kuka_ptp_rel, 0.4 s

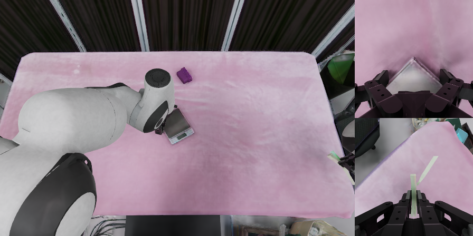R joints 2 9 -40 -137 10 143 37, 399 -556 130, 0 0 -100, -81 59 0, 8. L joints -11 32 -8 -120 10 152 -150, 547 58 15, 1 0 -100, 98 -20 1, 85. Camera 220 -14 861, 38 2 -93, 7 -100 0

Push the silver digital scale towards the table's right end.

R: GRIP(0.0)
L: PTP_REL {A1 -11.92, A2 2.66, A3 2.84, A4 5.49, A5 -3.55, A6 -2.64, A7 -4.95}
L: GRIP(84.8)
